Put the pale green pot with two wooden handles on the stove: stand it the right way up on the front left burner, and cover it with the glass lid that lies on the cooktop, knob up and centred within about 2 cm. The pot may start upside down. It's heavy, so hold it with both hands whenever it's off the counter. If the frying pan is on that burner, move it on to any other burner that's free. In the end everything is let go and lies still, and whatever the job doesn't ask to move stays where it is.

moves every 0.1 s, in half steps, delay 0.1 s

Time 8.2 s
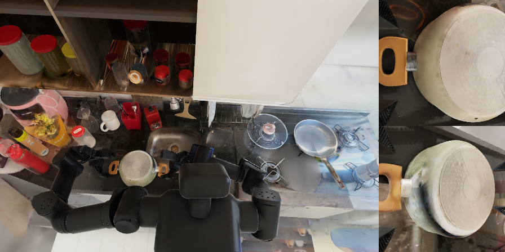C560 R462811356436577504505500600103e577754320 L395812357540591497495500400103e380721282

R494526495 L504520506
R493516493 L502510506
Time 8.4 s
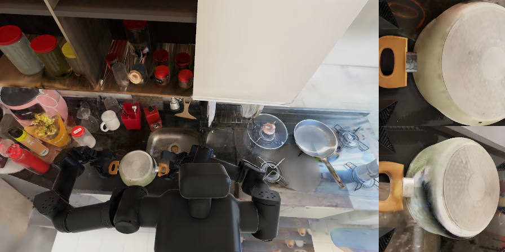C560 R461813356436577504505500600103e576754320 L395815357540592497495500400103e381722283

R495514492 L502508506
R496514494e500498504 L502510504
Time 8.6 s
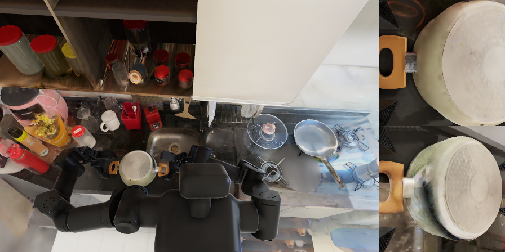C560 R461815356436577504505500600103e576754320 L395816358540592498495500400103e381723283

R496514494e500496504 L504510504
R498510500 L502510504
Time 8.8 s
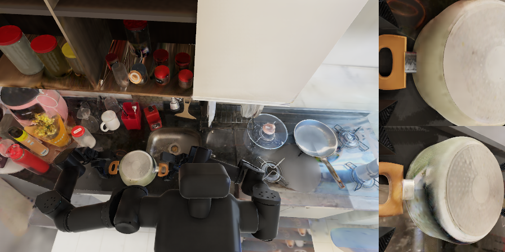C560 R460816355436577503505500600103e576754320 L395817358540592498495500400103e381724284

R498510500 L502510504
R496510498 L502510504
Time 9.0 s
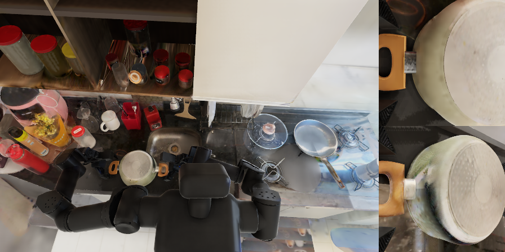C560 R461817355436577503505500600103e576754320 L395818357540592498495500400103e382725284

R496508498 L502506506
R496504496500498500460 L502502506500500498460
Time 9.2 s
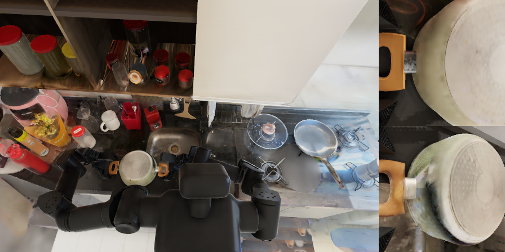C560 R460818355436577503505500600103e576754320 L396819357540592498495500400103e382725284

R498502496500498500460 L500498504500500498460
R498500498500500500460 L500498504500500500460
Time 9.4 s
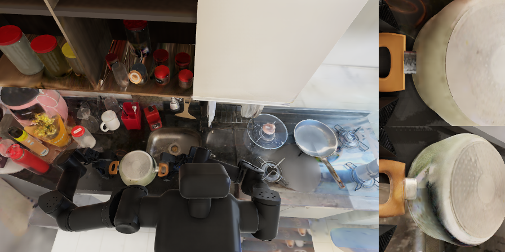C560 R460819355436577503505500600091e575754320 L396819358541591498495500400091e382726285

R498498500502500500460 L502500500500500500460
R498498502502500500460 L500500500500500500460
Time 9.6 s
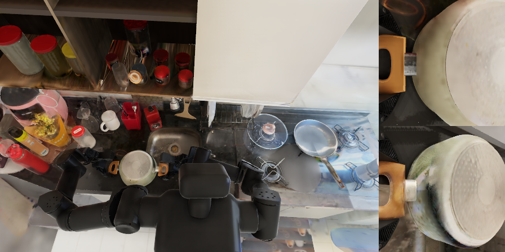C560 R460819355436577503505501600084e575754320 L396819358541591498495500400084e382726285

R498498502502500502460 L500500500500500500460
hold
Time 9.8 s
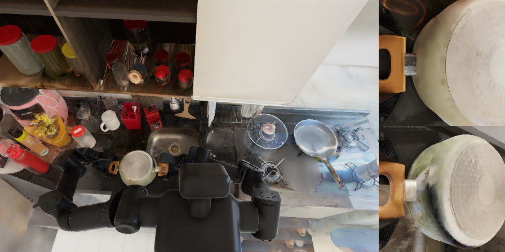C560 R460819355436577503505501600084e575754320 L396819358541591498495500400084e382726285

hold
hold
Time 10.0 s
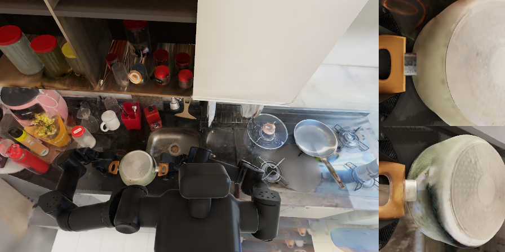C560 R460819355436577503505500600084e576754320 L396819358541591498495500400084e382726285

hold
R502458502502502500490 L504458502502500500490
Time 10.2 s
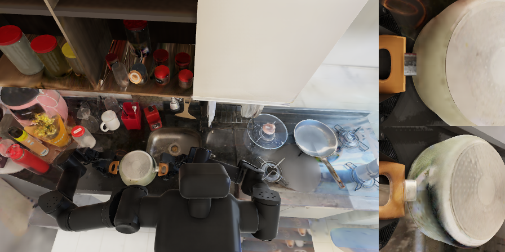C560 R460819355436577503505500600084e576754320 L396819358541591498495500400084e382726284

R506416502506502500490 L508416503504502500490
R519396508518502503490 L523404512518504501490
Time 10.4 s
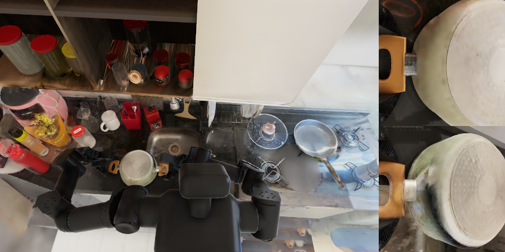C560 R461814355437578505506499600084e577754320 L397814358541591499495501400084e381723283

R537402507528502504490 L541418515530504498490
R548422500534500501490 L553438508534504493490
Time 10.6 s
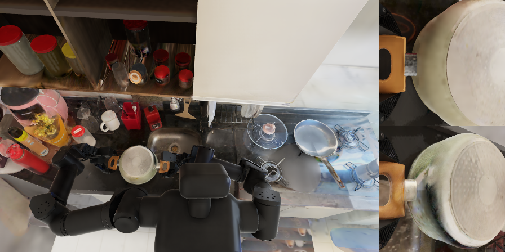C560 R464804356437576513508490599084e580753321 L400804361541591506493510401084e380720278

R552436502536502501490 L557446511536504493490
R554450504536502501490 L559454511536506493490
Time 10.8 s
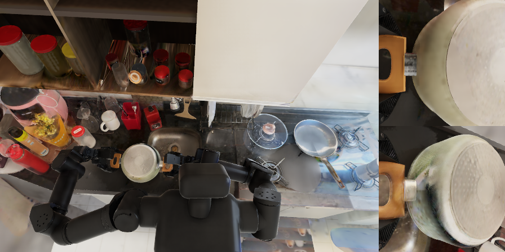C560 R469797357437574523509477597084e586752319 L405797363543589517492522403084e382723270

R554458504536502499490 L561460511535506491490
R556466501534500499490 L561466509535506491490
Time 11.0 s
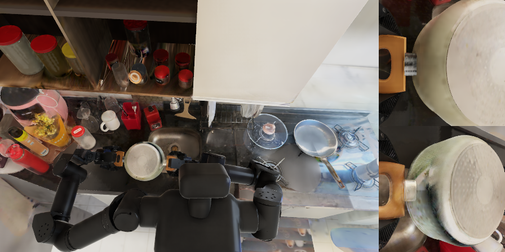C560 R475792358437570534510464593084e592750317 L411793365546585528491535407084e385726264

R558468503536500499490 L563468509535506491490
R558472503536500499490 L563468509537506489490
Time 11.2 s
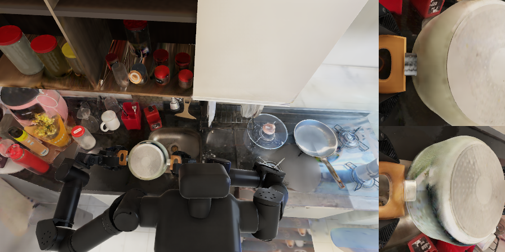C560 R480788358437565543510452587084e599748315 L417789366549579537490547412084e388729259

R558472503536500497490 L563470509537506489490
R558474503536500497490 L563474507535508489490
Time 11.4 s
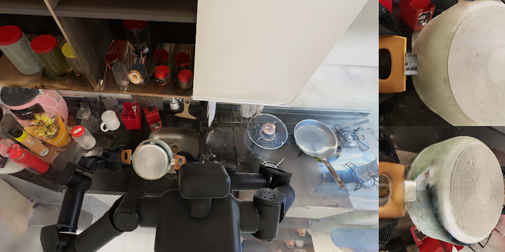C560 R486786359437559551510441580084e606745312 L423786367552572546490559420084e391733255

R559476505536498499490 L565472509535508489490
R560476503536496499490 L567474507535508489490e541542485
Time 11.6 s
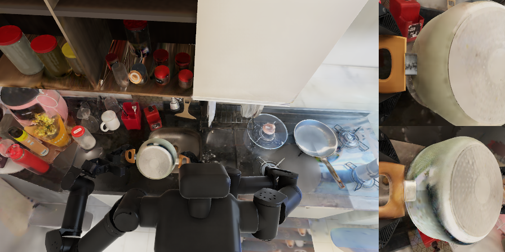C560 R492783359437551559510431571084e612741310 L429784368556563554491569429084e394736253

R560478503534498497490 L567474505533510489490
R538486503520498498490 L542484503519508492490
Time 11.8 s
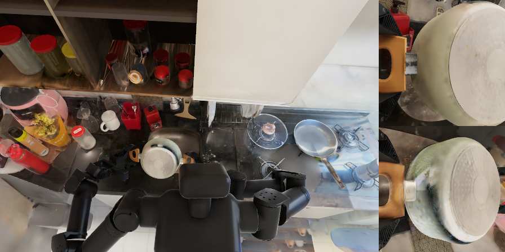C560 R498781359437543564509422562084e618737306 L435781369560554560491578438084e398740251

R530488502516496501490 L534486503515508493490
R532484503520494500490e535470465 L539482505519510492490
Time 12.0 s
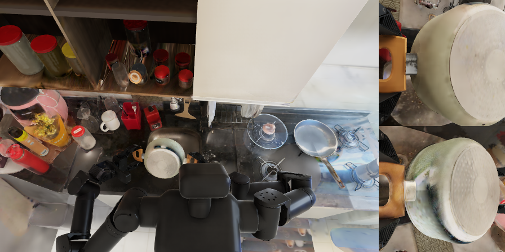C560 R502779359436539566509418556084e622734303 L439780369562549561492582443084e400742251

R537488505520494500490 L540484501519512490490
R524494500512496501490 L528490500511508493490
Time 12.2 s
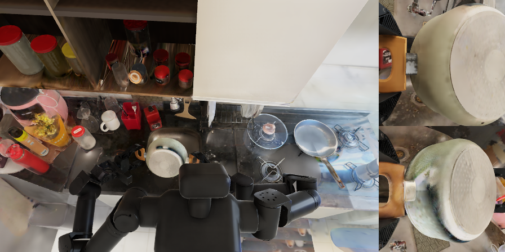C560 R505777359434533568508414550084e626731300 L443778370566542562493586450084e401744252

R518496501508496501490 L522492500510508495490
R516492501510494501490 L520488502510508495490
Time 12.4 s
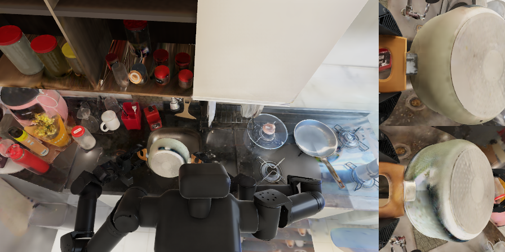C560 R507777359433531568507412547084e628728298 L445778369568539562493588453084e402745253

R516494503510496499490 L520488502510508495490
R514494505508496499490 L518490501508508495490
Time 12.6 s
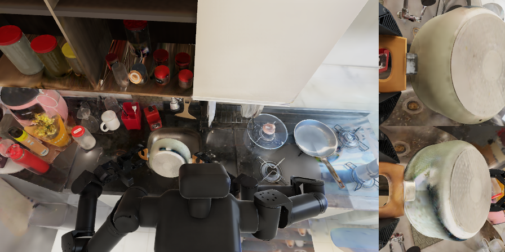C560 R508776359431528567507410544084e630726296 L447777369570536561493589456084e402746254

R512496505506496500490 L516492501506506496490
R512494505506498500490 L516490501508506495490
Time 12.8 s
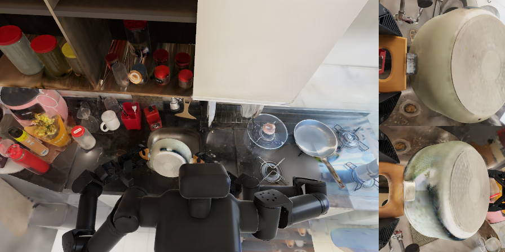C560 R510776359430526567506409542084e630725295 L448777369572534561494590457084e402747255

R510494505506498502490 L514490501508506497490
R510496503506496502490 L514490501506506498490
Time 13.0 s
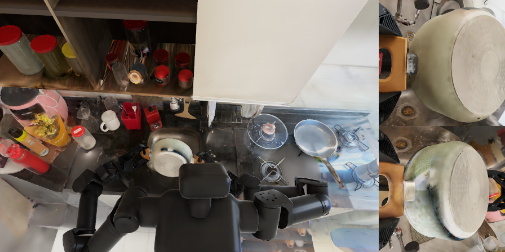C560 R511776359430525567506409540084e631724294 L450777369573532560494591459084e402747256

R506494503 L510490501504504498490
R504496506 L506492500
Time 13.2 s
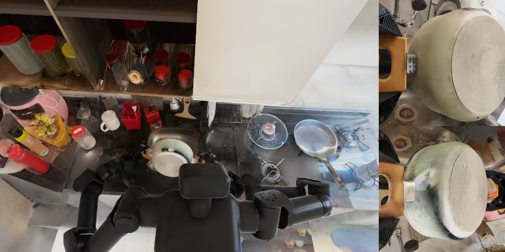C560 R511775358429523566506408539084e632723294 L450776369574531559494592461084e402747256

R502498506 L504494500
R502498506 L504494500
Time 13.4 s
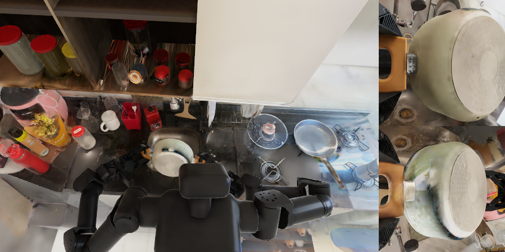C560 R512775358428523566506408539084e632723294 L451776370575530559494592461084e402748257

R502498506 L504494500
R502498506 L504494500
R500498504 L504494500
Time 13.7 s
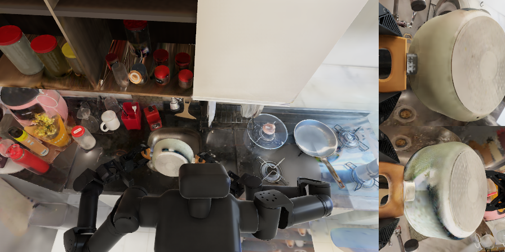C560 R512775359428523566506408538084e632723294 L451776370575530559494592461084e402748257

L502496500
L502496500
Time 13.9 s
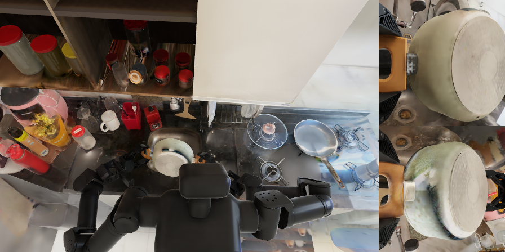C560 R512775359429523566506408538084e632723294 L451776370575530559494592461084e402748257

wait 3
R516492497510490501490 L522492498509512493490
R534486495520480504490 L542484497519524488490
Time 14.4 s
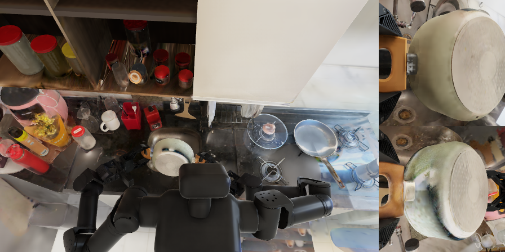C560 R512774359428521566506407537084e633722293 L451775369576528558494593463084e402748258

R544488494522478504490 L552486498521530488490
R542488495522476504490 L550486500521530488490
